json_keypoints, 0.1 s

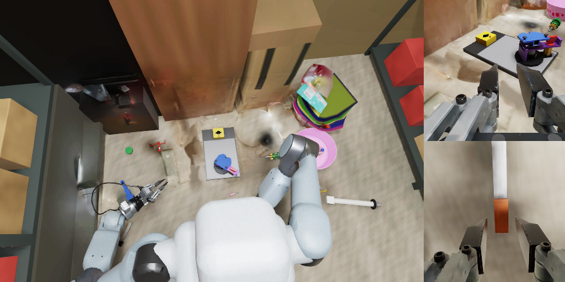R 125 -150 28, 0 0 -100, 99 -13 0, 29. L 314 263 231, 59 -75 -30, -79 -62 0, 19. Camera 51 38 1493, 34 -2 -94, -11 -99 -1
{"right": {"points": [125.2, -150.0, 147.7, 100.4, -147.1, 27.8, 149.0, -153.3, 27.6]}, "left": {"points": [243.4, 353.1, 266.1, 298.6, 250.8, 230.6, 329.3, 274.8, 230.5]}}

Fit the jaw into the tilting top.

{"right": {"points": [125.2, -148.8, 140.1, 100.7, -145.6, 20.2, 148.9, -151.8, 20.0]}, "left": {"points": [243.5, 353.1, 266.1, 298.4, 250.4, 230.7, 329.8, 275.1, 230.6]}}
